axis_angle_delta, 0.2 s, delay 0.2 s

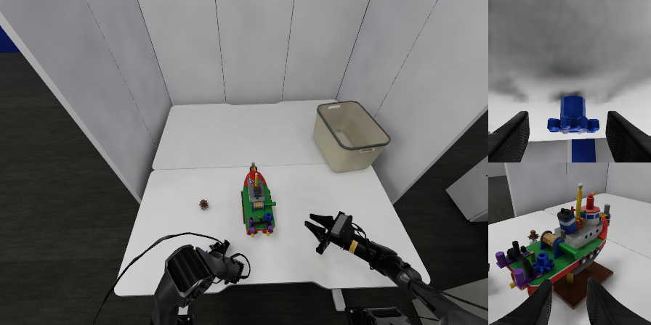R 275 -148 232, 65 72 -23, 74 -67 -1, 29. L 244 236 26, 46 54 -71, -76 65 -1, 61. Camera -45 70 929, 65 0 -76, -3 -100 -3

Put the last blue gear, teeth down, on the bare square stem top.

right gripper: 2.9
left position: -0.2 0.3 -0.3; rotation: -0.68 0.72 -0.16 0.4; gripper: 6.2
